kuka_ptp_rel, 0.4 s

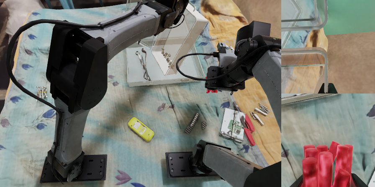R joints -16 68 56 -60 -3 -10, 239 -270 168, 30 -3 -95, -10 -99 0, 40. L joints -39 122 109 -6 -12 -84, 518 -167 293, 85 -42 -32, 20 -30 93, 2. Camera -31 1 615, 48 -4 -88, -3 -100 2

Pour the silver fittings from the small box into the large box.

R: GRIP(33.0)
L: PTP_REL {A1 0.62, A2 -2.93, A3 -12.52, A4 15.54, A5 0.62, A6 -5.68}
L: GRIP(0.0)
